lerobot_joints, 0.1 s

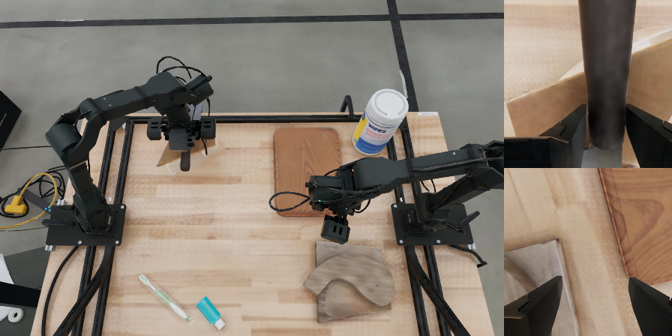R joints 2 81 58 -59 -1 18, -5 -199 128, 0 12 -99, 95 -30 -3, 47. L joints 42 105 83 -69 0 130, 224 211 122, -2 2 -100, -3 100 2, 26. Camera -298 1 1024, 43 2 -90, 0 -100 -2
{"right_j1.pos": 1.9, "right_j2.pos": 81.4, "right_j3.pos": 58.3, "right_j4.pos": -58.8, "right_j5.pos": -0.5, "right_j6.pos": 18.5, "right_grip.pos": 59, "left_j1.pos": 41.8, "left_j2.pos": 105.3, "left_j3.pos": 83.0, "left_j4.pos": -69.0, "left_j5.pos": 0.4, "left_j6.pos": 130.4, "left_grip.pos": 32}

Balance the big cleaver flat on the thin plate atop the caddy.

{"right_j1.pos": 1.9, "right_j2.pos": 81.4, "right_j3.pos": 58.3, "right_j4.pos": -58.8, "right_j5.pos": -0.5, "right_j6.pos": 18.5, "right_grip.pos": 60, "left_j1.pos": 42.4, "left_j2.pos": 105.1, "left_j3.pos": 82.6, "left_j4.pos": -68.4, "left_j5.pos": 0.8, "left_j6.pos": 131.4, "left_grip.pos": 0}
